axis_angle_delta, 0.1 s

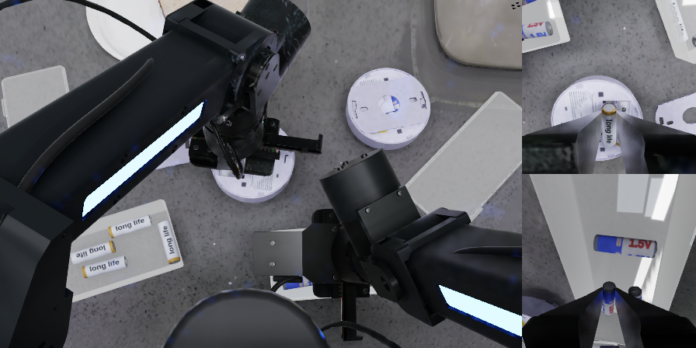R 288 -70 17, 18 29 -94, -98 1 -19, 13. L 379 20 63, -1 0 -100, 17 99 0, 13. Camera 158 -4 719, 30 0 -95, -2 -100 0

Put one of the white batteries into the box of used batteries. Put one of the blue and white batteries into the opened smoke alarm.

right rotation: 0.55 -0.84 -0.03 0.1; gripper: 0.0
left position: 0.0 -0.1 2.5; rotation: -0.60 -0.80 0.05 0.3; gripper: 0.0
